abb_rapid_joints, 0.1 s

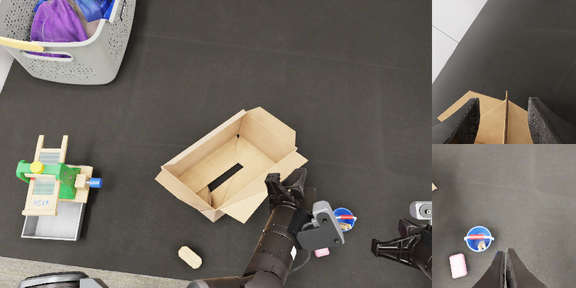R joints -8 49 -40 10 52 -20, 224 -315 214, 57 6 -82, 10 -100 0, 0. L joints -75 115 -80 86 50 -64, 278 -144 211, 86 -34 -37, -51 -52 -69, 39. Camera 85 -12 854, 36 4 -93, 12 -99 0
T_ROB_R: MoveAbsJ [-7.9,49.1,-39.5,10.3,51.7,-20.0], vmax, fine, tool0;
T_ROB_R: g_MoveTo 0.0;
T_ROB_L: MoveAbsJ [-75.3,115.0,-79.8,86.1,50.0,-64.0], vmax, fine, tool0;
T_ROB_L: g_MoveTo 38.8;

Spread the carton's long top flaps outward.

T_ROB_L: MoveAbsJ [-70.0,101.8,-68.0,86.9,42.8,-66.5], vmax, fine, tool0;
T_ROB_L: g_MoveTo 39.6;
